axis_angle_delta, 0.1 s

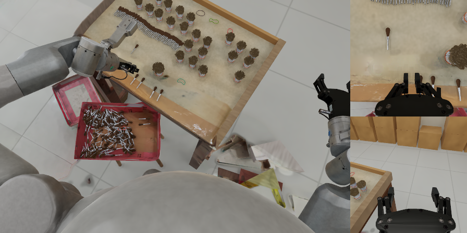R 568 -231 199, 95 15 -27, 16 -99 1, 69. L 447 368 44, 49 -5 -87, -10 -99 0, 12. Camera 114 41 791, 29 13 -95, 42 -91 0

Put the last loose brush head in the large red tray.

left position: 2.1 1.8 0.4; rotation: 0.08 1.00 0.02 1.6
